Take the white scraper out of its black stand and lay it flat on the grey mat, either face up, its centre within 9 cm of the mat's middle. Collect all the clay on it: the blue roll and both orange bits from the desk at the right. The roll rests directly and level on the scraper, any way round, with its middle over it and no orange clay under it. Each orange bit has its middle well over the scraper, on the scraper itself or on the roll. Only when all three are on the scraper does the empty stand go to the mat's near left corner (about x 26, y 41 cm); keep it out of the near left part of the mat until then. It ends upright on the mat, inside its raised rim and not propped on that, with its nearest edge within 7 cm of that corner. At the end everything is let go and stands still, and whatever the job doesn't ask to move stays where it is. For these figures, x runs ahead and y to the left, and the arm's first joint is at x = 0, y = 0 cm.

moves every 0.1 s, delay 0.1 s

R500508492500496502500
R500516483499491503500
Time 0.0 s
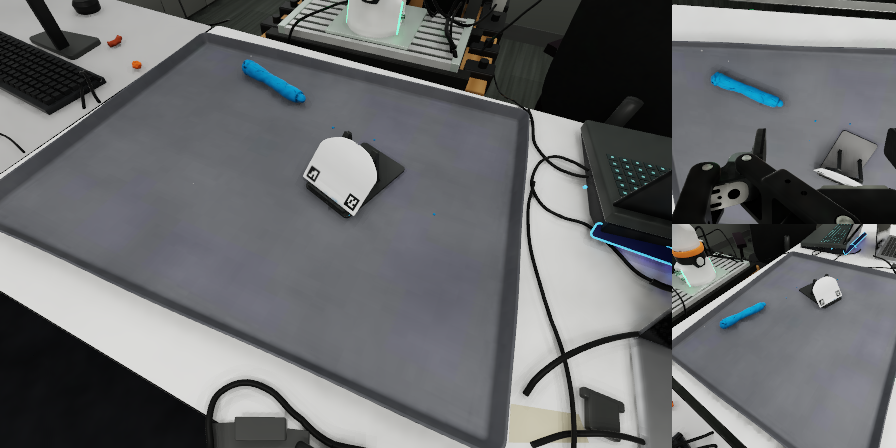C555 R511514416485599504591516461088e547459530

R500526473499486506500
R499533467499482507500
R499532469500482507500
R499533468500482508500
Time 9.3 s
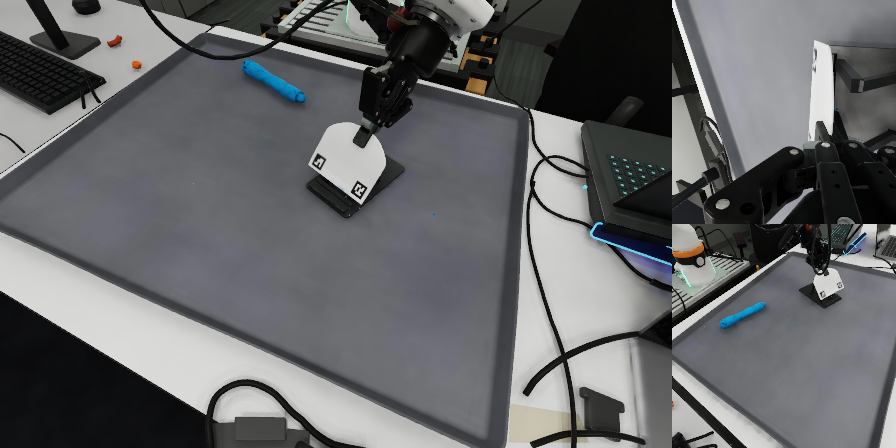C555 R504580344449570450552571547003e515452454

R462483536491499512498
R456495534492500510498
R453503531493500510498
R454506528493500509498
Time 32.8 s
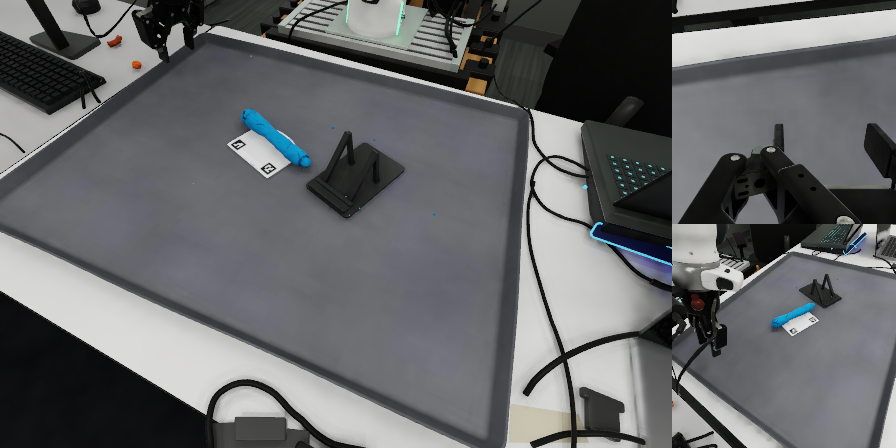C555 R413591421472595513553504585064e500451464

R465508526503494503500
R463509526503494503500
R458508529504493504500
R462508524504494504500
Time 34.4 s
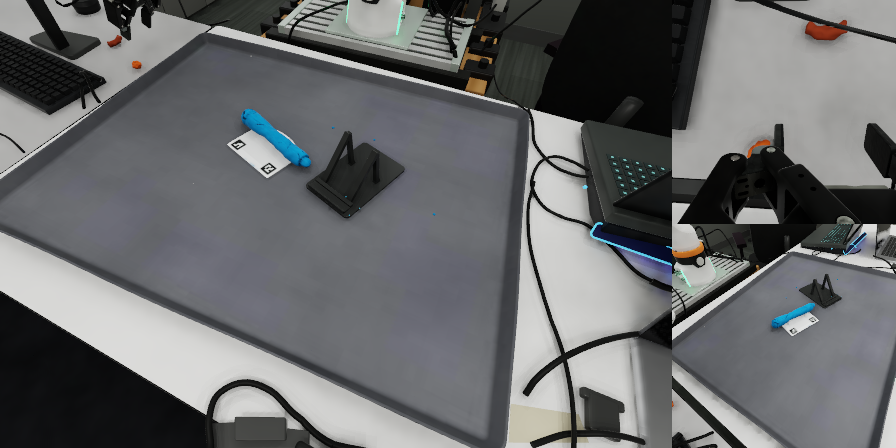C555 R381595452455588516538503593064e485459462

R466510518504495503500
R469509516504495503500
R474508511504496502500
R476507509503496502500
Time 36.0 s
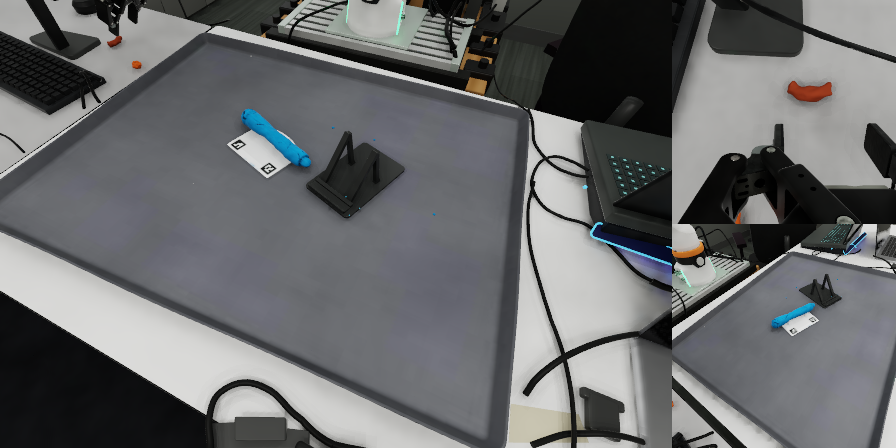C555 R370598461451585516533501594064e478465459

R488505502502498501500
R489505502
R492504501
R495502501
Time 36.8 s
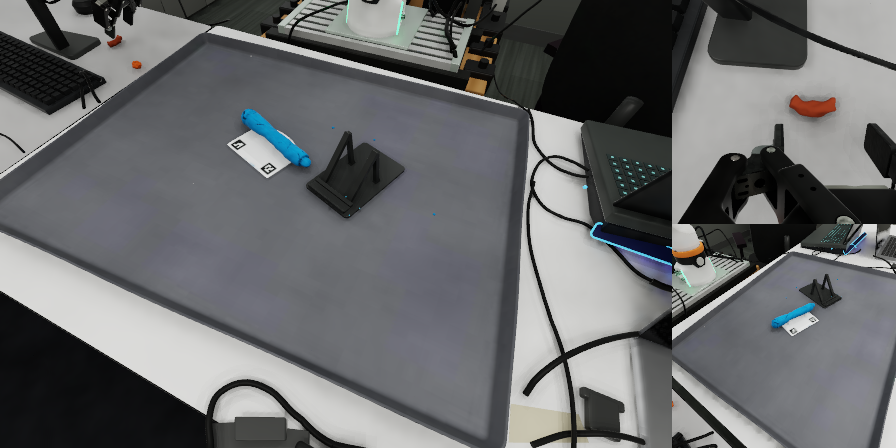C555 R366599461449584517531500595064e476468458

R503499499
R503499499
R503499499
R503499499
R503499499
R503499500
R502499500
R502499500
R502499500496507501500
R501499501492514503500
R501500501488520504500
R500500500487523505500
R500500499486525506500
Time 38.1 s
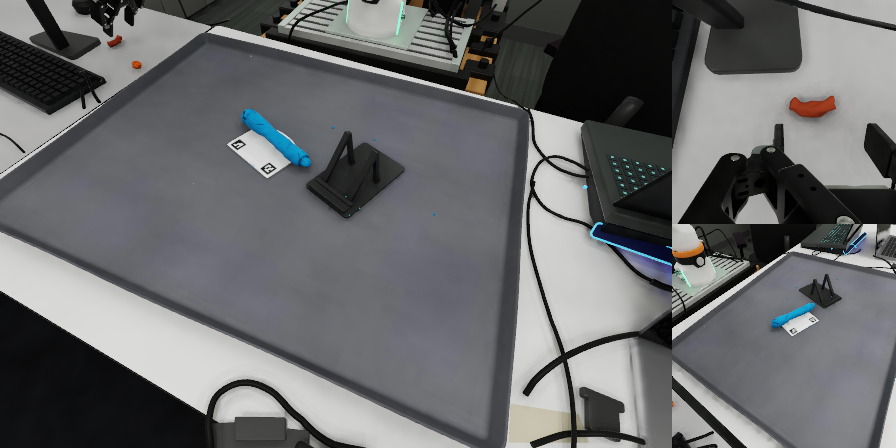C555 R366599462450585517545509589064e476467457

R499501499487525507500
R498502499487525507500
R497504500487525507500
R495504500487525507500
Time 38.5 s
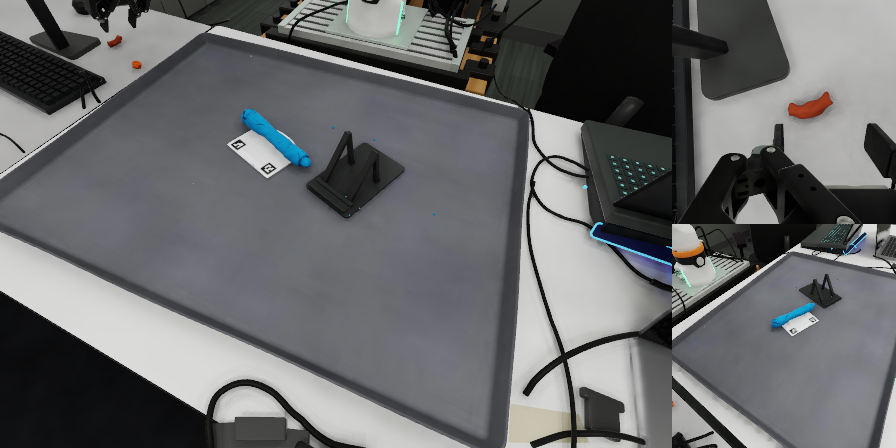C555 R367598461449584517564524573064e477468455

R495504501487525507500
R494504501487525507500
R494503500487525508500
R494503500487525508500
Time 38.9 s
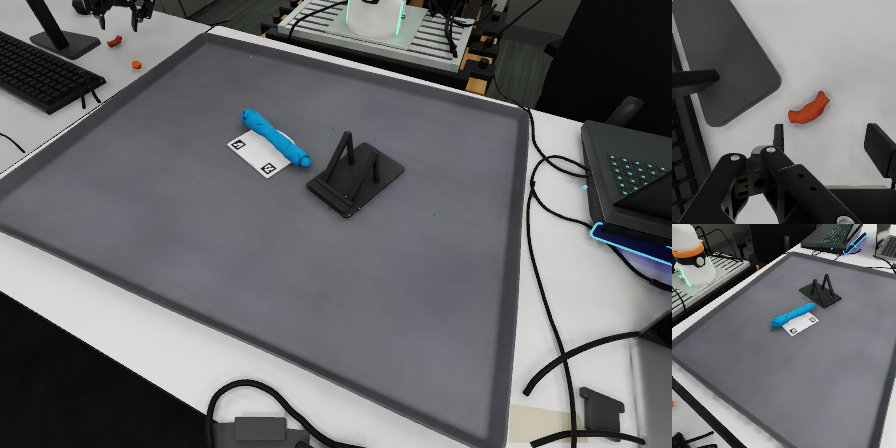C555 R366598462449584518578536552064e478469452

R494503500488525508500
R494503499488525508500
R494503499488525508500
R494502500488525508500
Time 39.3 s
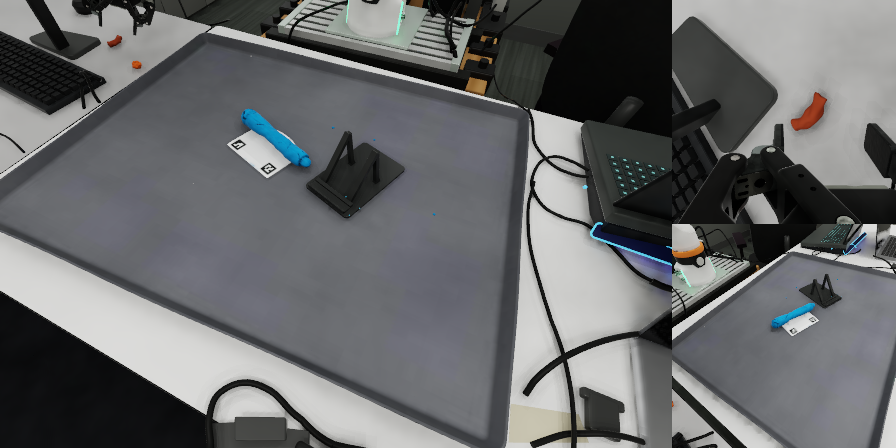C555 R366599462448583519585546526064e479470449

R494502500488525508500
R493502500488525508500
R493501500488525508500
R493501500488525508500
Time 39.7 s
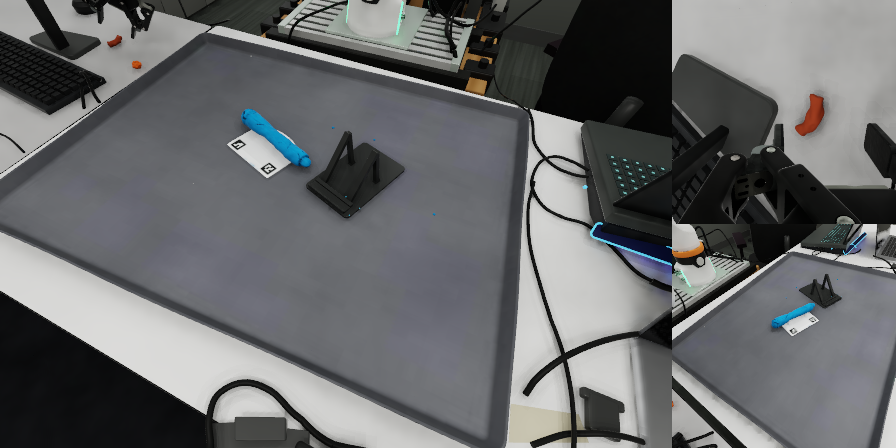C555 R365599462448583521585553498064e479472447

R493501500488525508500
R493501500488525507500
R493501499488525507500
R492501499489525507500
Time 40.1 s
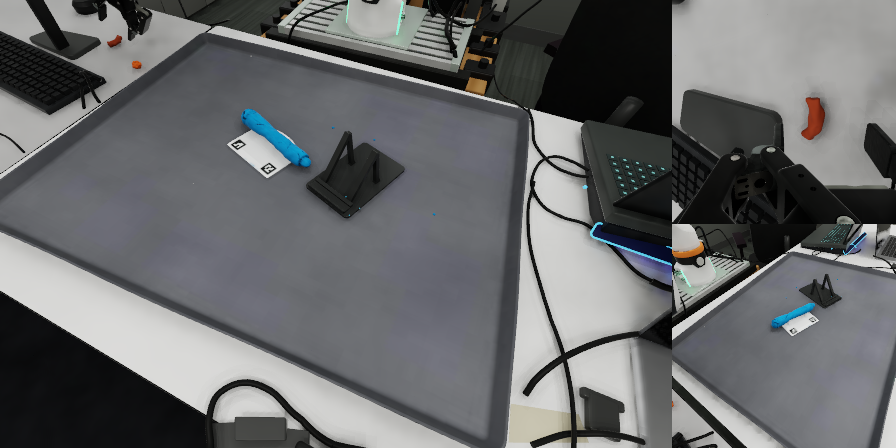C555 R365599462448583521577556470064e480473445

R492502498489525507500
R492502498489525507500
R491502498489525507500
R490501498489525506500
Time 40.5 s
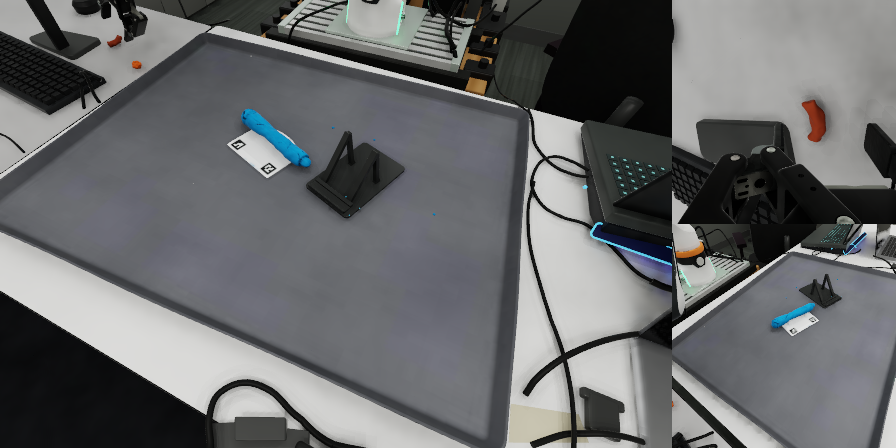C555 R365599462449583522566555448064e480474443

R490501498489525506500
R490501498489525506500
R490501497489526506500
R490501497489526507500
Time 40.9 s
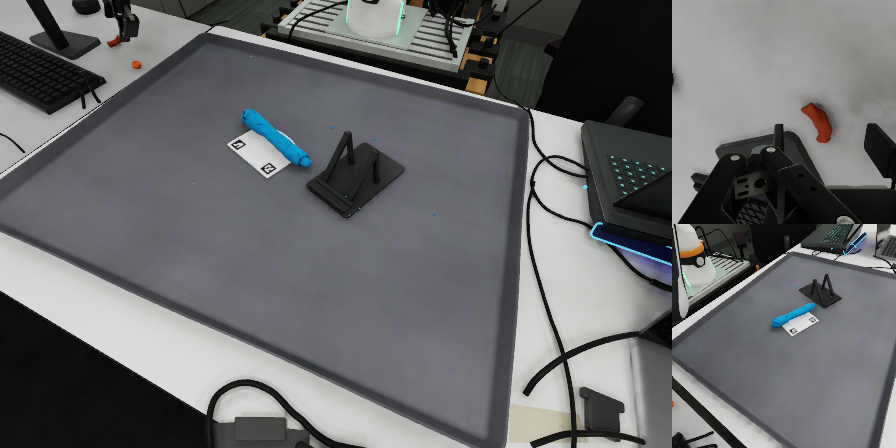C555 R365600463450583523545548425064e481475441

R490501497489525507500
R490501496489525507500
R490501497489525506500
R490501497489525506500
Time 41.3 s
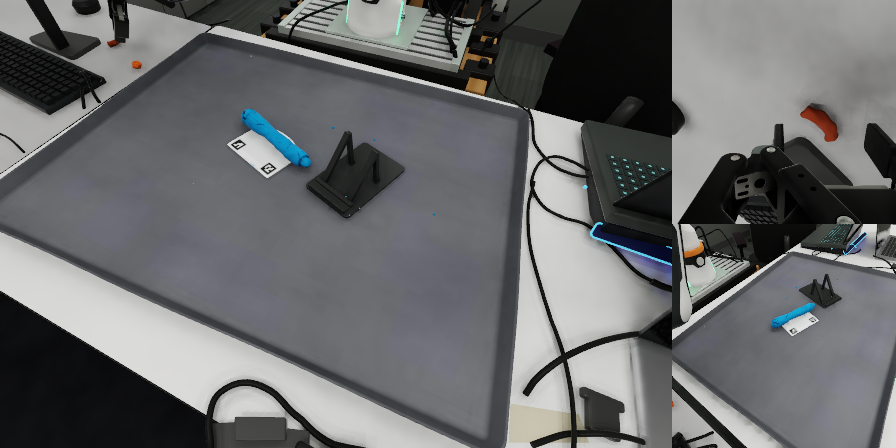C555 R365600463451584524522539410064e481476439

R489500496489525506500
R489501496489525507500
R490501496489525507500
R490501496489525507500
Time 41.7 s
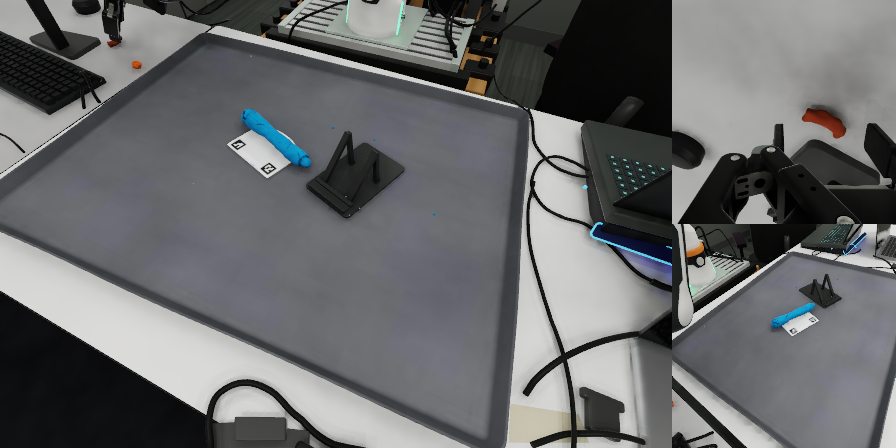C555 R364600463452584524497526404064e482478438

R490501496489525506500
R489502496490522506500
R487503496491520505500
R487506496495514504500
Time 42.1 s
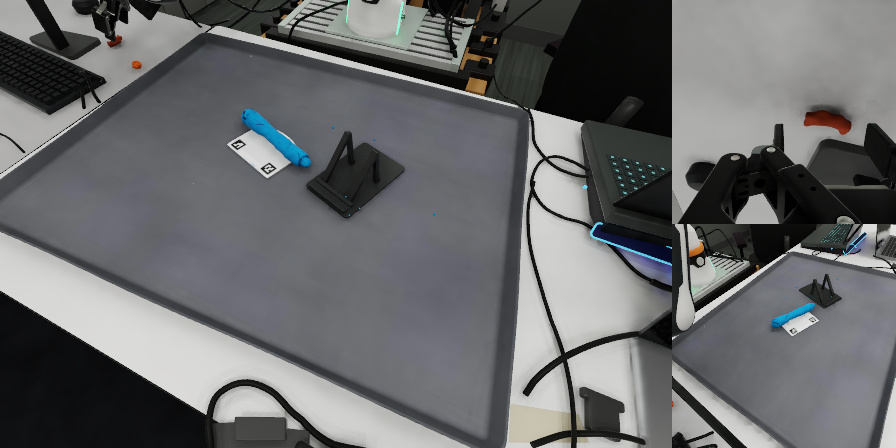C555 R364601463453585524474513404064e482480436

R486509497497510503500
R487508497500506502500
R487509498500504501500
R487510497
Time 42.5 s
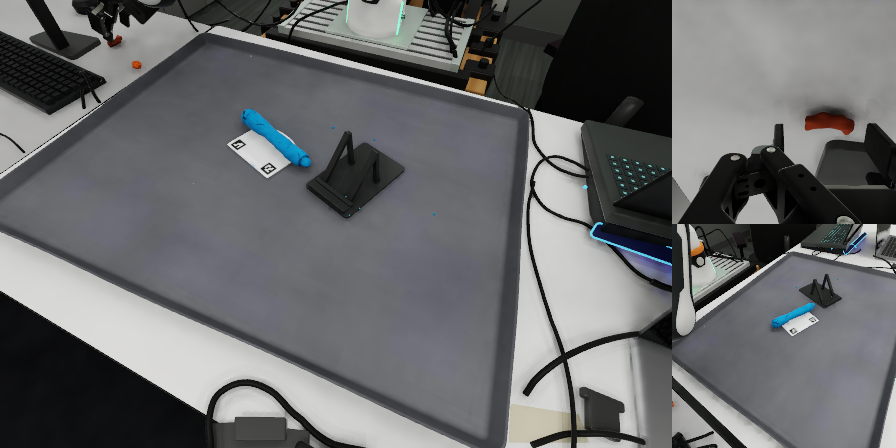C555 R363603464454585526467510406064e481482435

R487510497
R487510497
R487511497
R487509496
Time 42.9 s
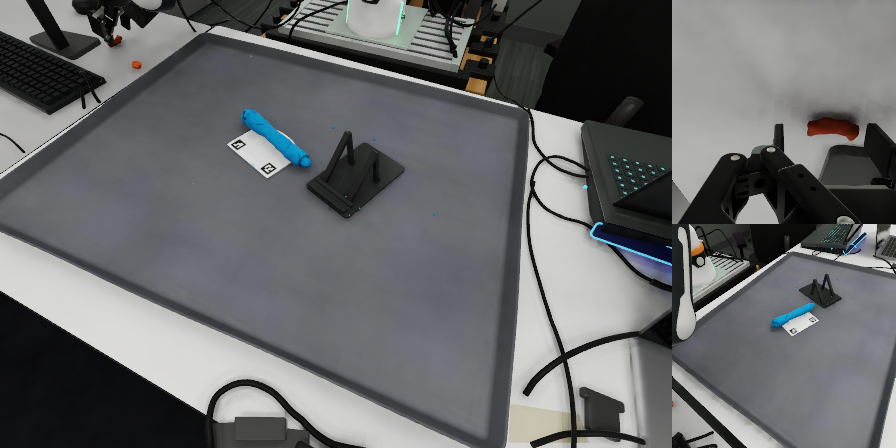C555 R362605465454585526466510406064e480483435

R488507495
R489505495
R490504494
R490503494
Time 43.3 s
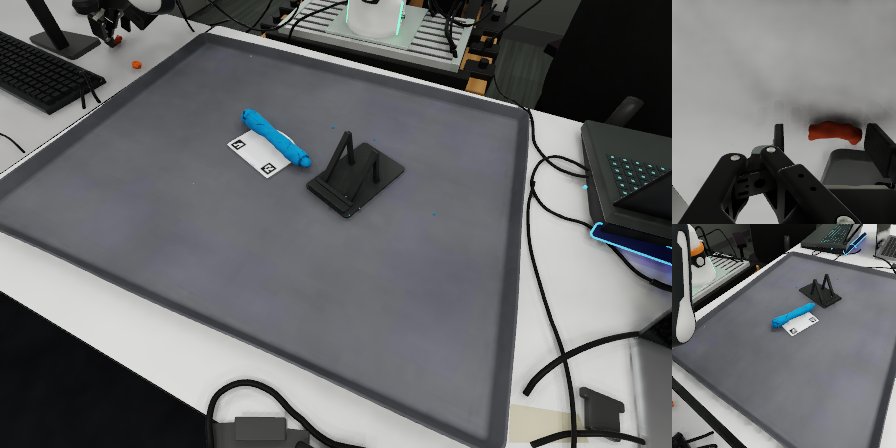C555 R361605465454585526466510406064e479484435

R492503495
R494503497
R497502500
hold
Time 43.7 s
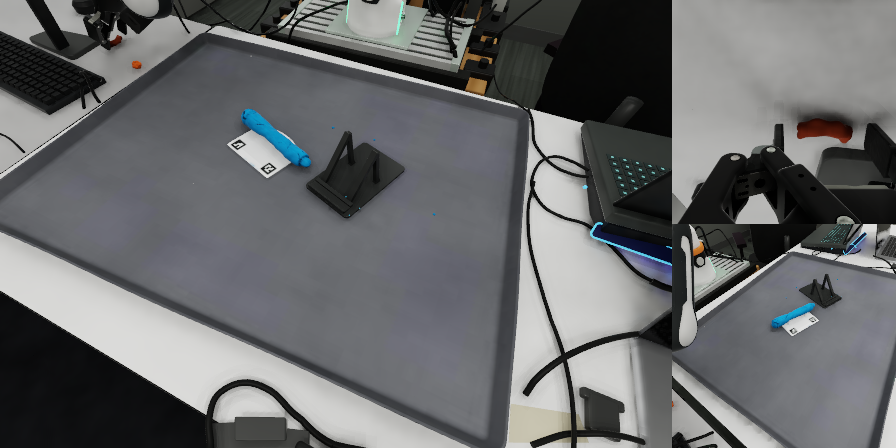C555 R359607463454585526466510407064e478486434

hold
R501498501
R501498500
R502498500
R502498500
R502498500
R502498500
R502498500
R502499499
R502499499500499500460
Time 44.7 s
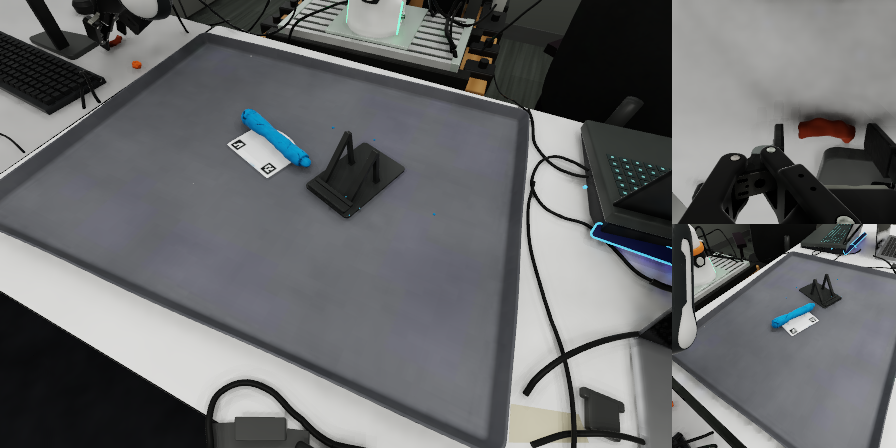C555 R358607464454585527465510407064e478487433

R502499499500499500460
R502499499500499500460
R502499499500499500460
R503499500500499500460
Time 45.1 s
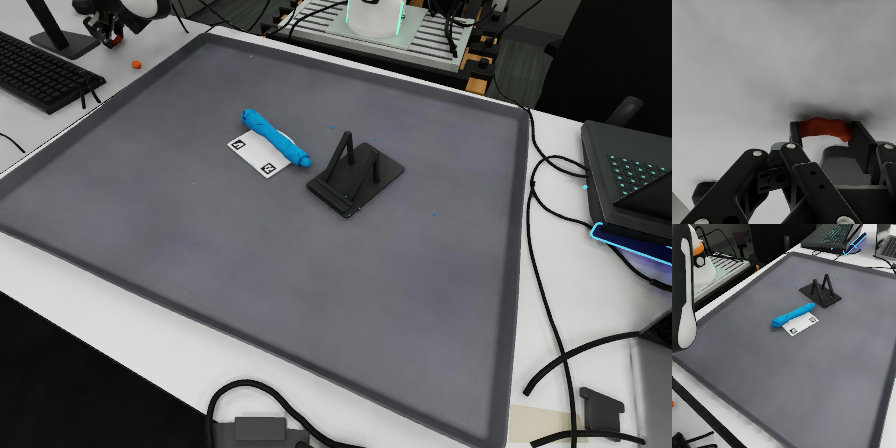C555 R358606464454585526465510407039e478487434

R503500500501499500464
R503500500501499500464
R502500500501499500464
hold
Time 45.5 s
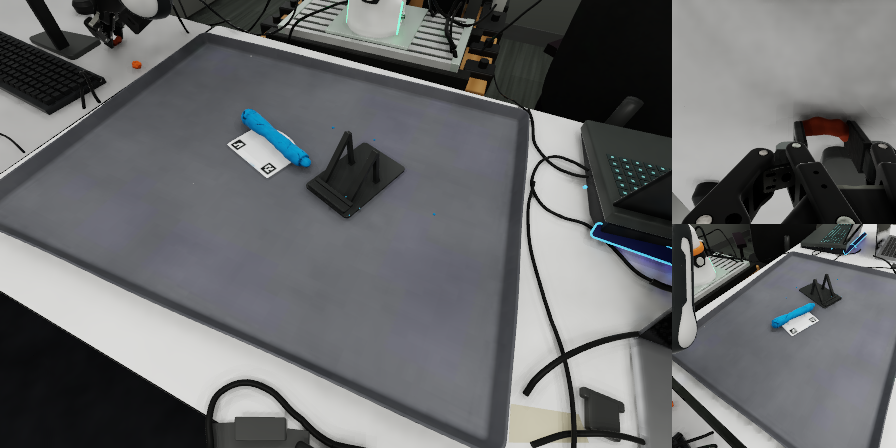C555 R359606463454585526465510407036e478487434

hold
hold
hold
hold
R504489499
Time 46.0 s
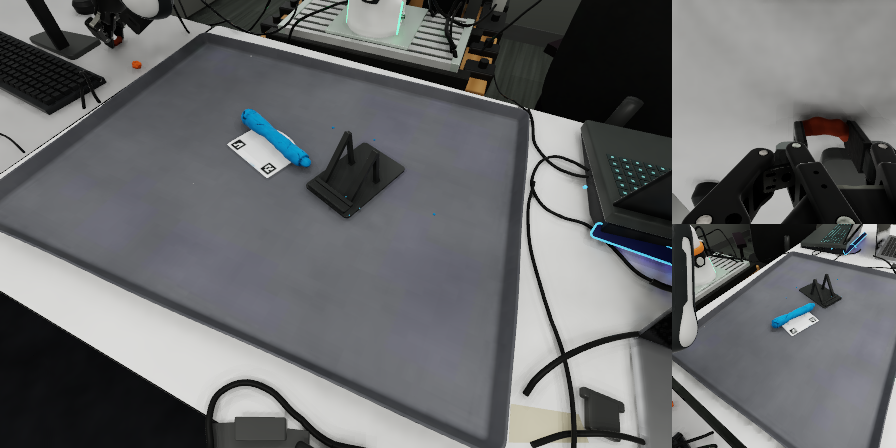C555 R359606463454585526466510407036e479486433

R508479496
R517473486500498499490
R526471476499496497490
R534473469499495495490
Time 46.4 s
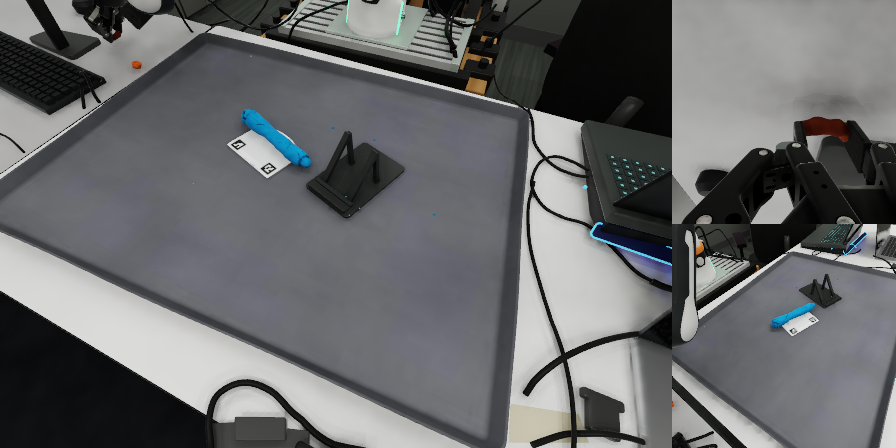C555 R362601461452584527468512406036e483483432

R527481477499496495490
R529487475499495494490
R529492474499494494490
R532493470500492493490
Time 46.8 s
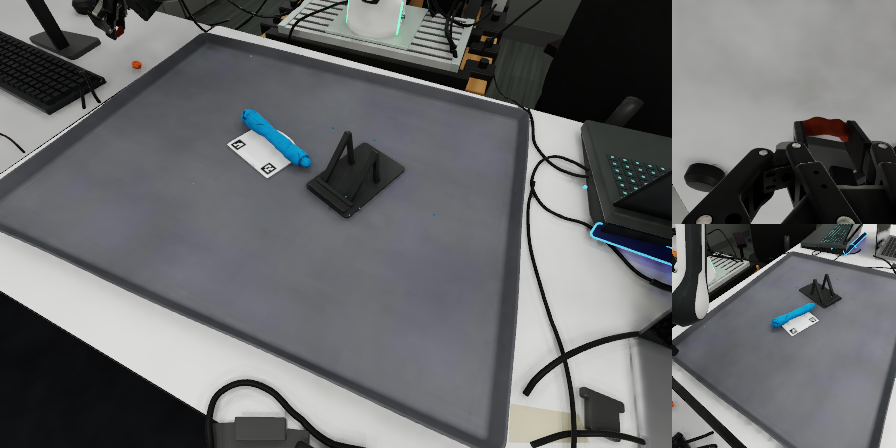C555 R370597453454586524475514404036e492477431

R526493474500494494490
R527492472500493494490
R528491471500492494490
R530490467500491493490
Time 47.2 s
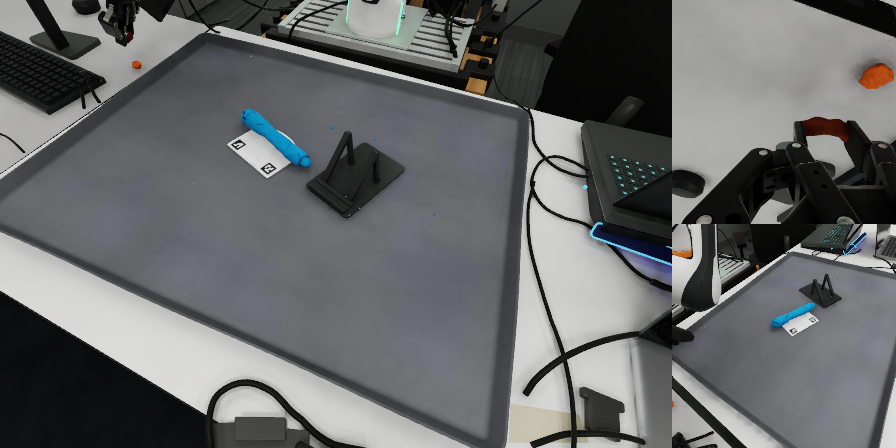C555 R378596445457587522482516403036e498474431

R525491473499493494490
R525490471499493494490
R526490471500492494490
R529489467500491493490
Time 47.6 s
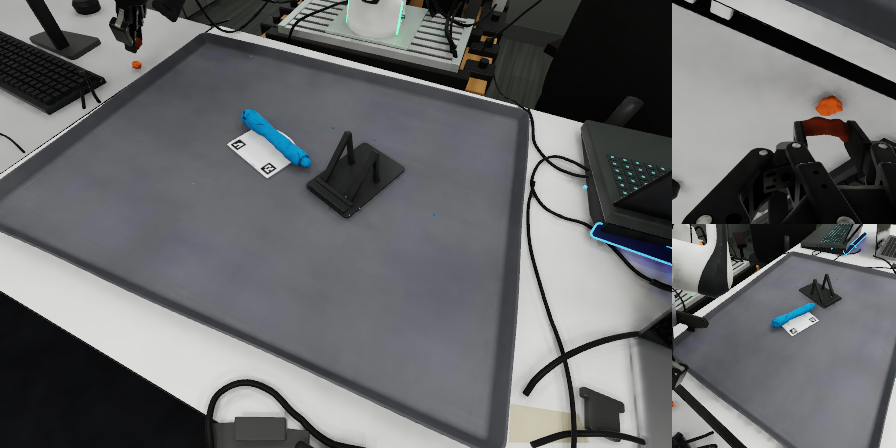C555 R387595435460590519493517402036e505470432

R524490472500493494490
R525489471500493494490
R525489470500492494490
R528488467500491494490
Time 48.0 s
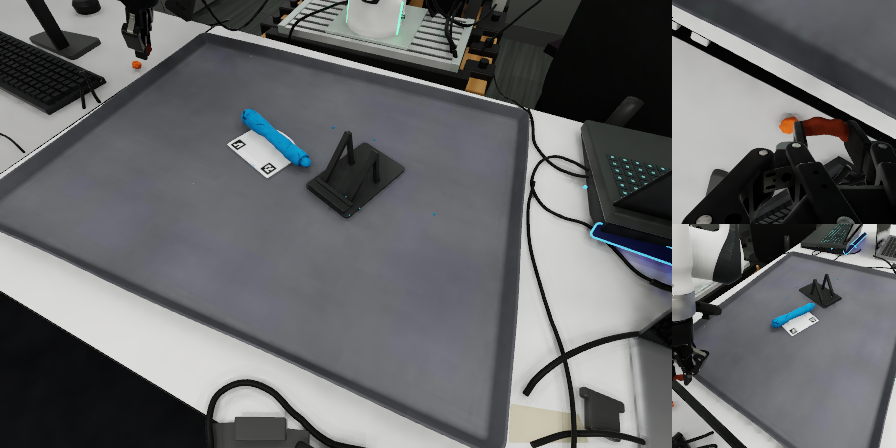C555 R396594427464592516502519402036e510467433

R522489472499493495490
R524489471499493495490
R525489470500493494490
R527488466500491494490
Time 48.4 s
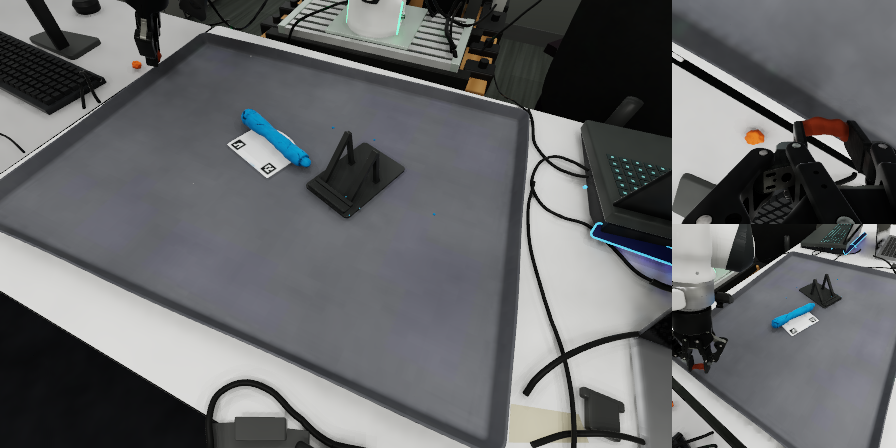C555 R404593418467593514512519402036e514464435

R521488471500493495490
R522488470500493495490
R523488469500493495490
R526487465500492494490
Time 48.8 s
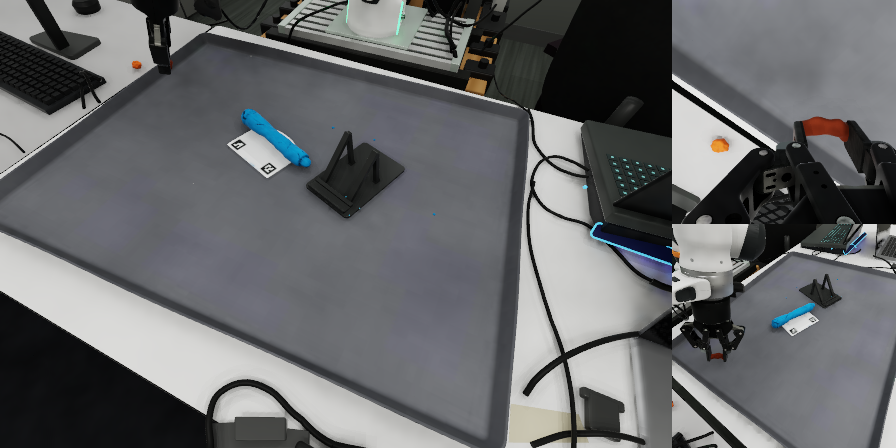C555 R412592410471595512521519404036e518462437

R520487470500494495490
R520486468500493495490
R520485466500493495490
R523485462500492494490
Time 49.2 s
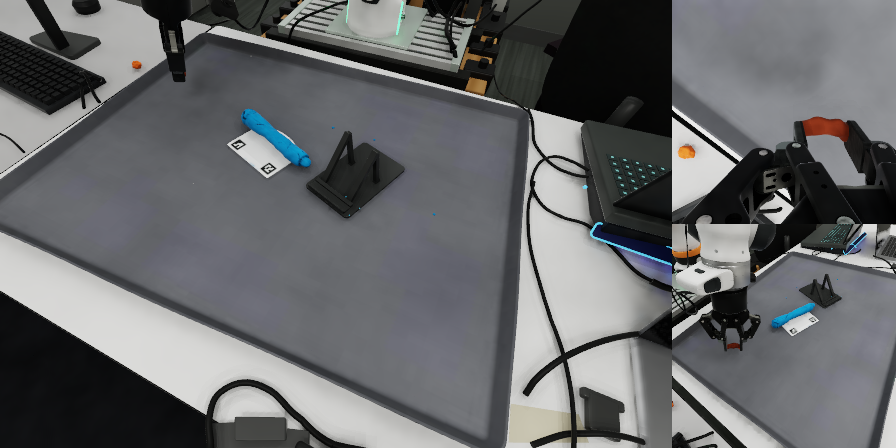C555 R421591402475596511530518406036e520460440

R518486466500493495490
R519486464500493495490
R520486463500492495490
R524486460501491495490
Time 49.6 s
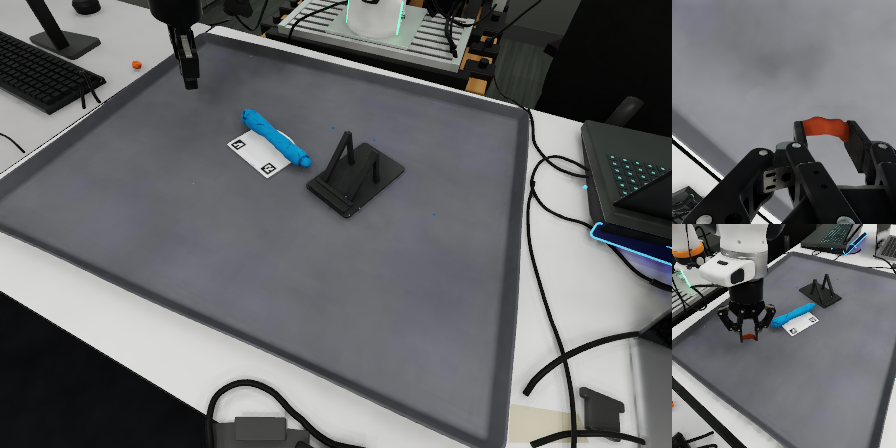C555 R429590394479597509539517409036e522458441

R519487466501493496490
R520487465501493496490
R521487464501493495490
R524486460501492494490
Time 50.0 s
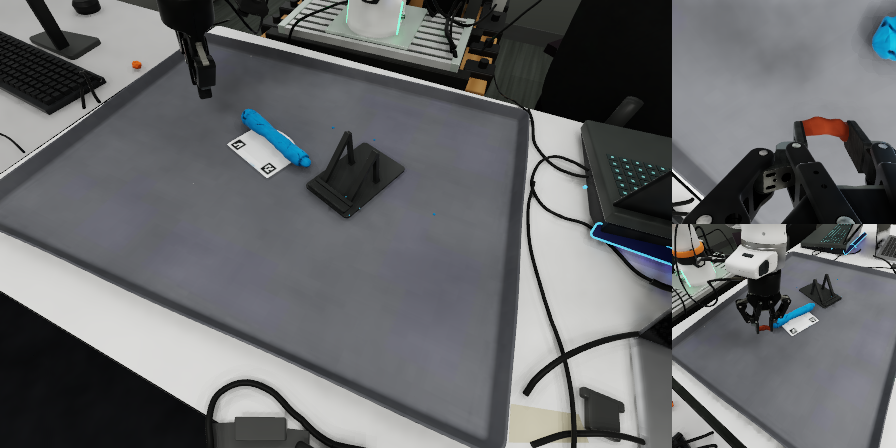C555 R438589384484598508548515414036e523458442

R518487466500494496490
R518489465500493495490
R520491465501492495490
R524492461501491493490
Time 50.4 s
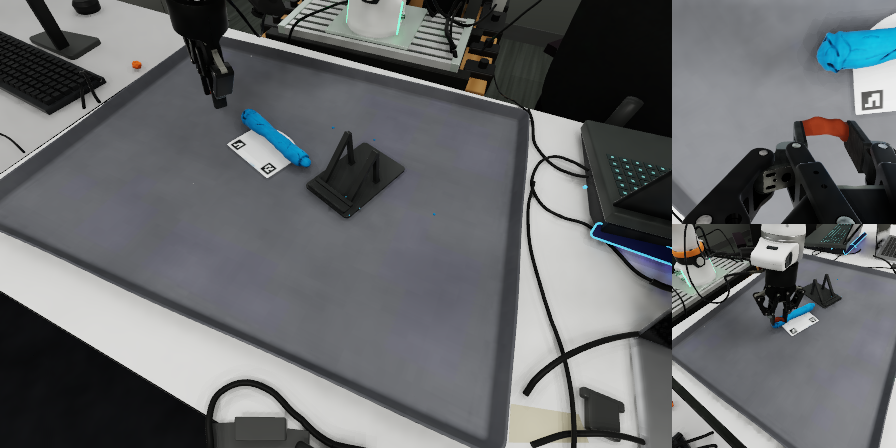C555 R446588376487599508556514418036e523458442

R518493466501494494490
R511503474500497496490
R505513482500499497490
R502521487
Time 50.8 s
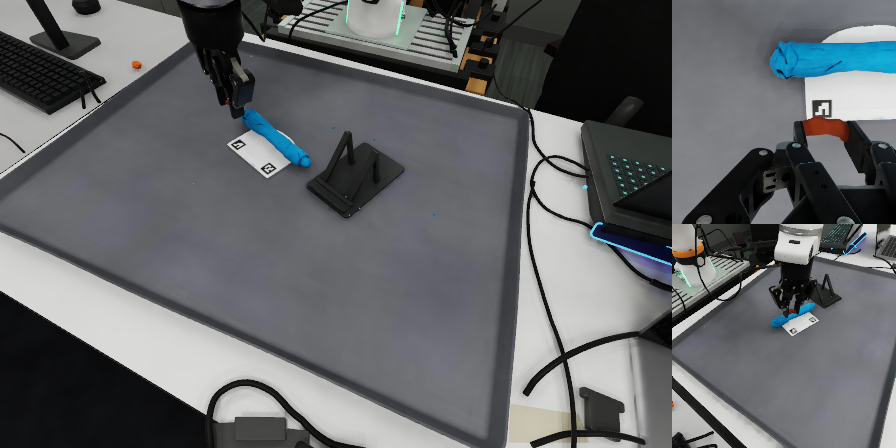C555 R454587368492599508563511423036e524459441

R500525488500500499490
R498525487
R496523486
R494516487
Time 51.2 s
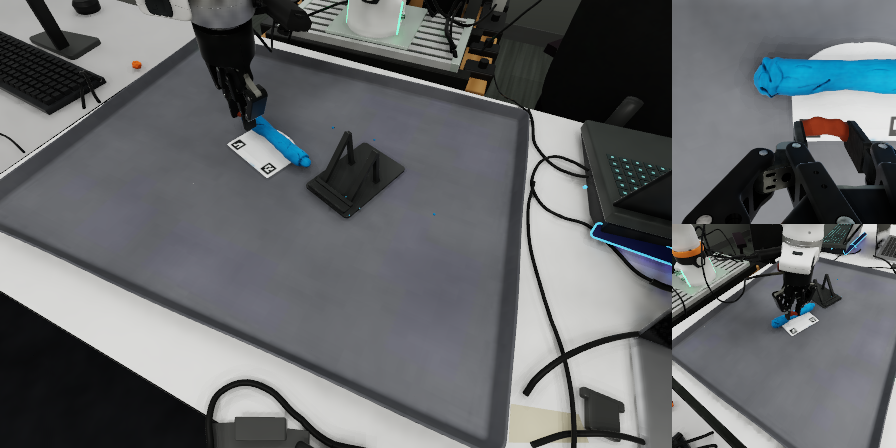C555 R458594368494599509565511425036e524461438

R492514488
R491513489
R491511489
R491512490
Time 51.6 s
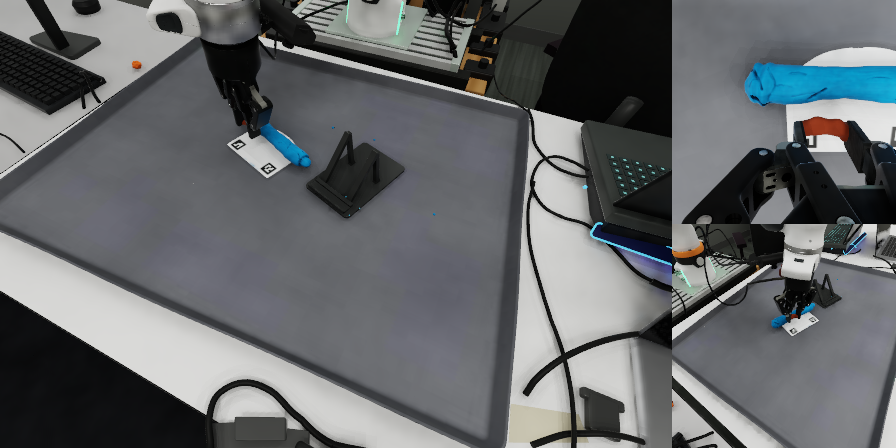C555 R458597368494599509565511425036e524462436

R491512491
R491511491
R491511491
R492511491
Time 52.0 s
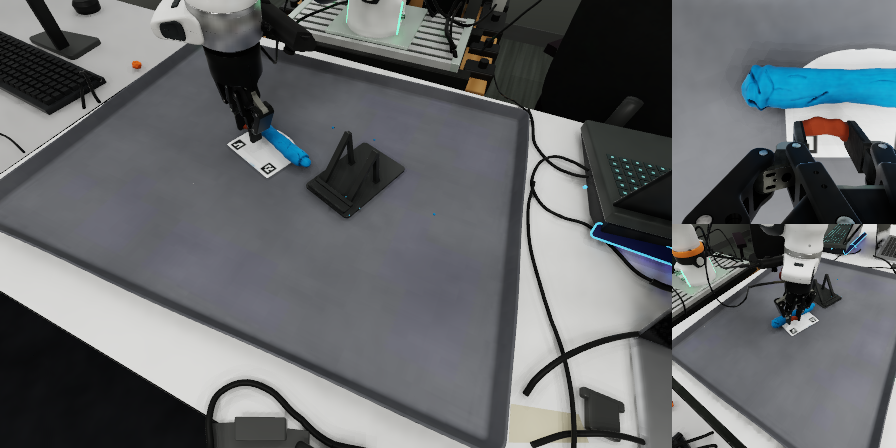C555 R458599368494599509565511425036e524463435

R492509491
R491507491
R491506491
R491505491
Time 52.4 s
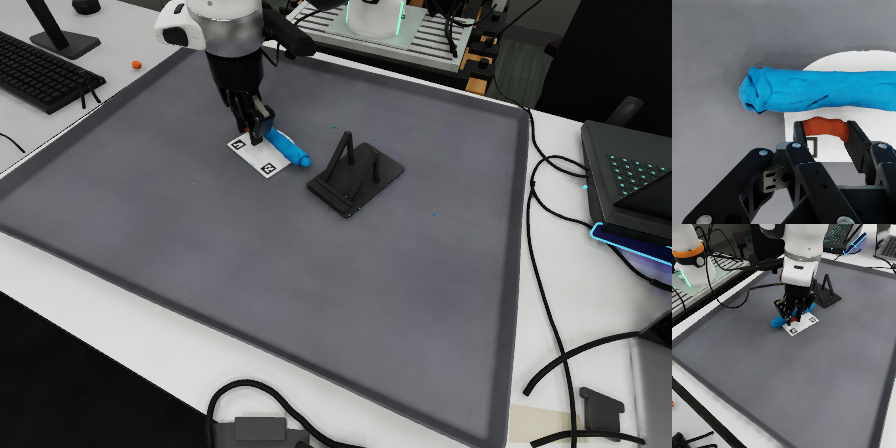C555 R458601368494599509565511425036e524464434

R491504491
R491504491
R492504492
R494503493
